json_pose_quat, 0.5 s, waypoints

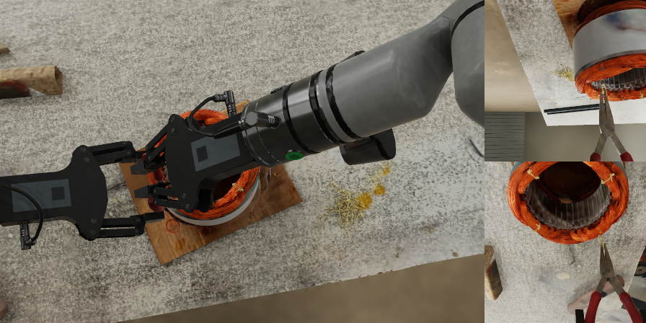R 329 94 249, -7 77 -63, -99 -10 -2, 17. L 327 102 223, 9 -94 -34, 100 9 2, 55. Camera 215 13 777, 23 -2 -97, -8 -100 0
{"right": {"position": [0.329, 0.094, 0.249], "rotation": [0.294, -0.673, 0.601, 0.315], "gripper": 0.017}, "left": {"position": [0.327, 0.102, 0.223], "rotation": [0.429, 0.555, 0.601, -0.384], "gripper": 0.055}}

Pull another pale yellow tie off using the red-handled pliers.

{"right": {"position": [0.331, 0.093, 0.247], "rotation": [0.294, -0.673, 0.604, 0.311]}, "left": {"position": [0.330, 0.100, 0.228], "rotation": [0.435, 0.556, 0.597, -0.381], "gripper": 0.030}}
